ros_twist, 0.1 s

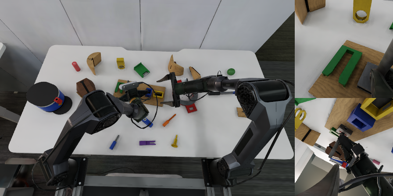R 340 -79 119, 12 84 -54, -87 -18 -46, 99. L 395 87 51, 82 30 -49, 33 -94 -2, 12. Camera -12 3 765, 44 -2 -90, 0 -100 2

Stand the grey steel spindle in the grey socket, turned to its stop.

right_twist: {linear: {x: 0.000, y: 0.000, z: 0.000}, angular: {x: 0.00, y: 0.00, z: 0.00}}
right_gripper: {position: 0.099}
left_twist: {linear: {x: -0.001, y: 0.003, z: -0.005}, angular: {x: 0.00, y: 0.00, z: 0.00}}
left_gripper: {position: 0.000}
